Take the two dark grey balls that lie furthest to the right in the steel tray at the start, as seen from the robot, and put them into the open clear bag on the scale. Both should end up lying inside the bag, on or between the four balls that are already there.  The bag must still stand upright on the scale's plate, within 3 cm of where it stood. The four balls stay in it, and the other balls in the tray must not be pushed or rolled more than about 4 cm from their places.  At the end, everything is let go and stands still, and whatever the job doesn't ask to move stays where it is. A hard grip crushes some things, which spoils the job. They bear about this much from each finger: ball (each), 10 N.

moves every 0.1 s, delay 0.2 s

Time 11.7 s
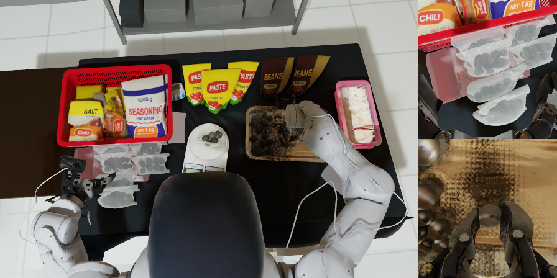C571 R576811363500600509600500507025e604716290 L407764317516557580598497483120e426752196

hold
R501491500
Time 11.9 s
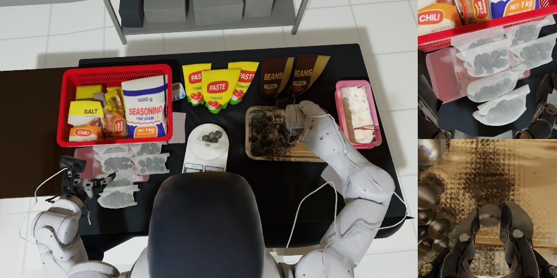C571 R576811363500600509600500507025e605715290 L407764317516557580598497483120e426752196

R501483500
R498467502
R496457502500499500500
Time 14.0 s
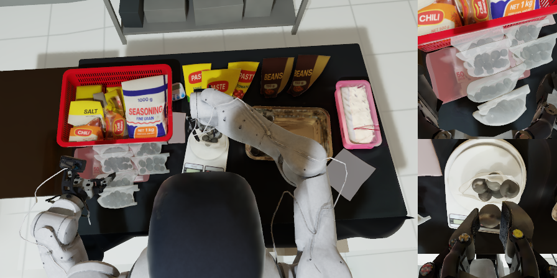C571 R499785357500600505600499507025e561708307 L407764317516557580598497483120e426752196

R502498504
R500498502
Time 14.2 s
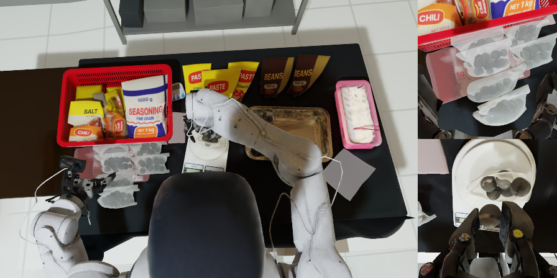C571 R497785357500600504600500506025e559707307 L407764317516557580598497483120e426752196

hold
hold
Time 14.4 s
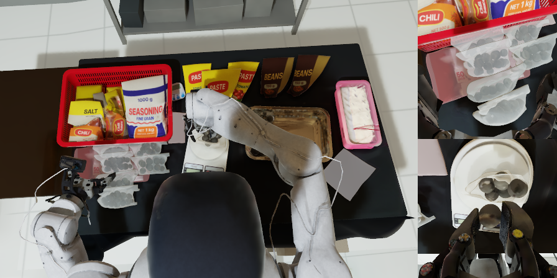C571 R498785357500600504600500506025e559707307 L407764317516557580598497483120e426752196

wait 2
R499508503
R499516506
R501522504
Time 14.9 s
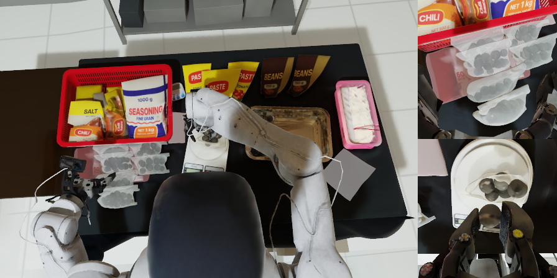C571 R497785358500600505600500507025e558707307 L407764317516557580598497483120e426752196

R501522503
R501519501
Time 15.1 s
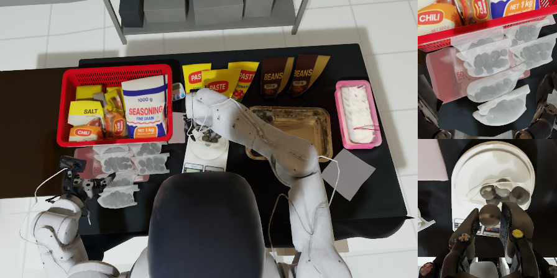C571 R497789359500600505600500507025e557709306 L407764317516557580598497483120e426752196

R501515500
R501509500
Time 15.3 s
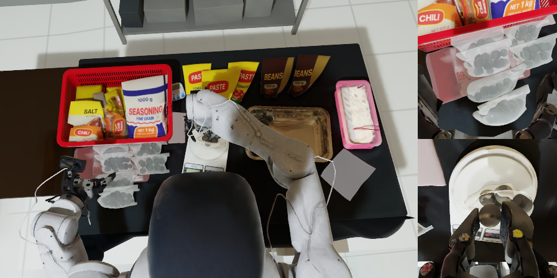C571 R497793360500600505600500507025e555711306 L407764317516557580598497483120e426752196

R501504500
hold
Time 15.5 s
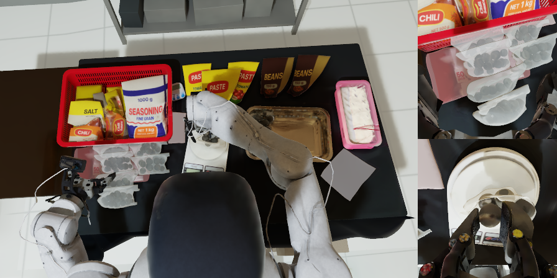C571 R497795360500600505600500507025e555712305 L407764317516557580598497483120e426752196

hold
hold
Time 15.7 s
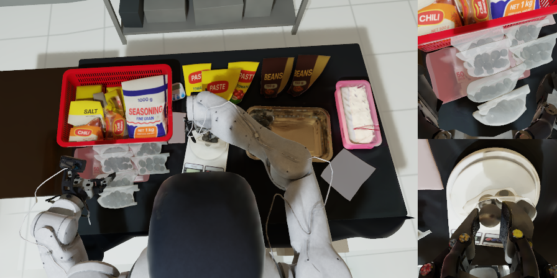C571 R497795360500600505600500507025e554712305 L407764317516557580598497483120e426752196

hold
R500499500499500500510
R500498500499500500510
R500491500500500500507
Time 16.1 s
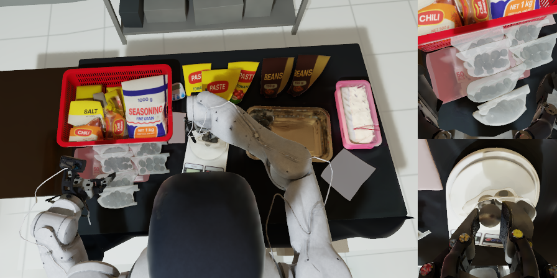C571 R497795360500600504600500507028e554712305 L407764317516557580598497483120e426752196

R500484500
R503473500501499500500
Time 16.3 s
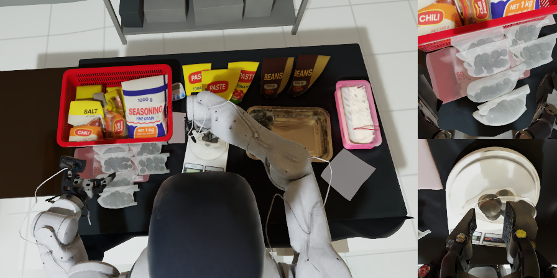C571 R497794359500600504600500507034e554711306 L407764317516557580598497483120e426752196

R504466501501498501500
R512462500502497501500
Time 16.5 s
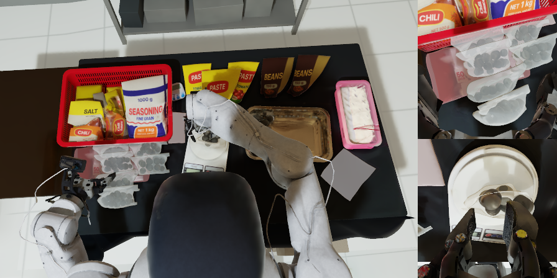C571 R497790359500600504600499508034e556709306 L407764317516557580598497483120e426752196

R519460498503496500500
R527466497503496500500e536472501
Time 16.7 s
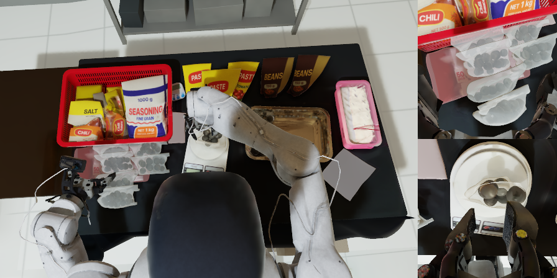C571 R499782359500600505599500510034e561705307 L407764317516557580598497483120e426752196

R530474497503496500500e537474498
R528483498502497500500
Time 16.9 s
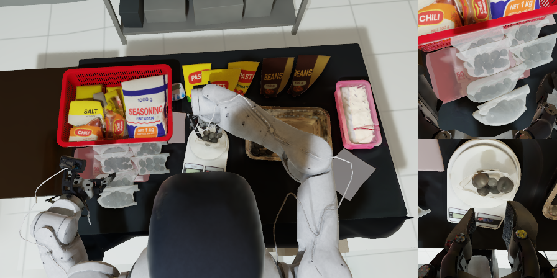C571 R504775358499600507599500513034e568700307 L407764317516557580598497483120e426752196

R520488498501497500500
R511494498
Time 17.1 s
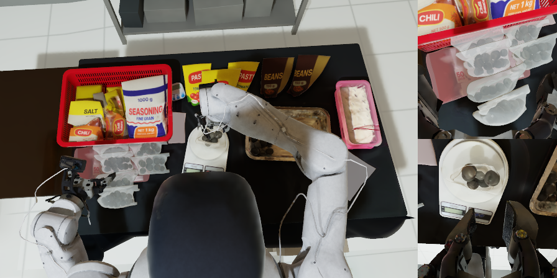C571 R510772357499600509599500516034e574696307 L407764317516557580598497483120e426752196

R504497499
hold
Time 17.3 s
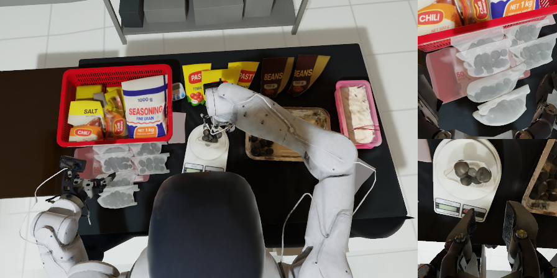C571 R512770357499600509599500517034e577695306 L407764317516557580598497483120e426752196

hold
hold
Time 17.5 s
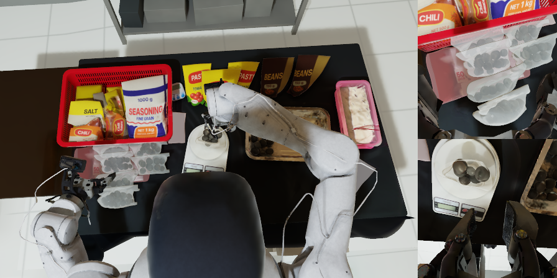C571 R512770357499600509599500517034e577695306 L407764317516557580598497483120e426752196

hold
hold
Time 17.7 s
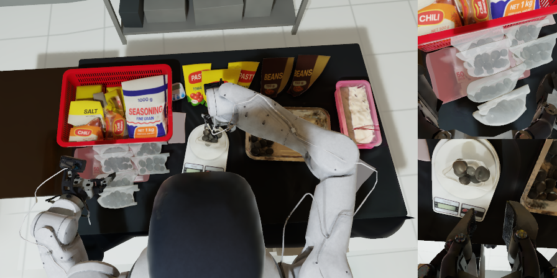C571 R512770357499600509599500517034e577695306 L407764317516557580598497483120e426752196

hold
hold
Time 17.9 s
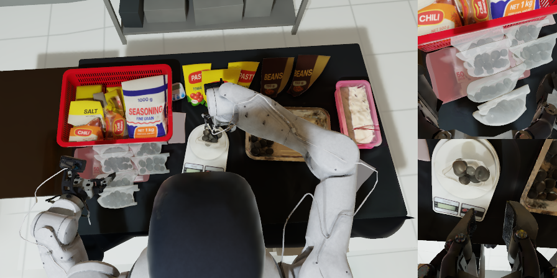C571 R512770357499600509599500517034e577695306 L407764317516557580598497483120e426752196

hold
hold
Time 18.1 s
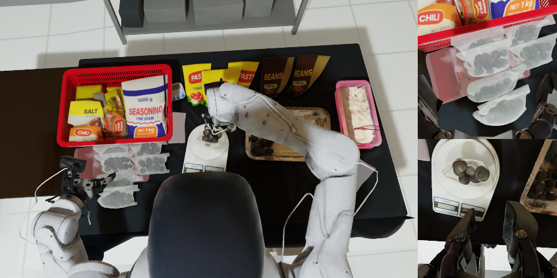C571 R512770357499600509599500517034e577695306 L407764317516557580598497483120e426752196

hold
hold
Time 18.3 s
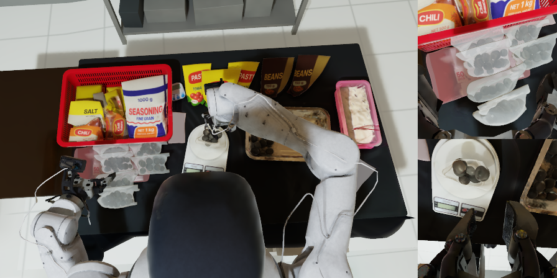C571 R512770357499600509599500517034e577695306 L407764317516557580598497483120e426752196

hold
hold
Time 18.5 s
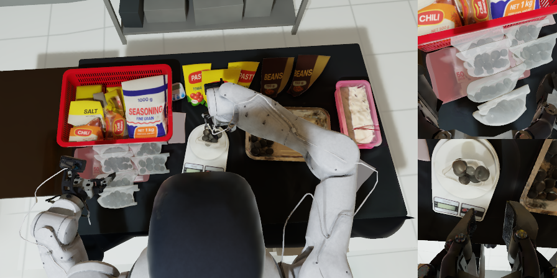C571 R512770357499600509599500517034e577695306 L407764317516557580598497483120e426752196

hold
hold
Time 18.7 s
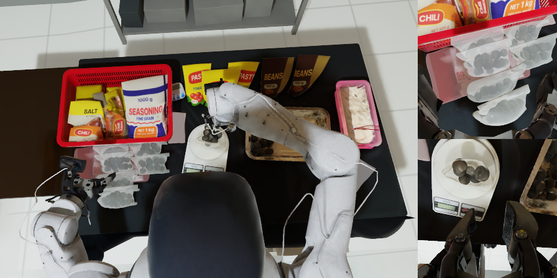C571 R512770357499600509599500517034e577695306 L407764317516557580598497483120e426752196

done
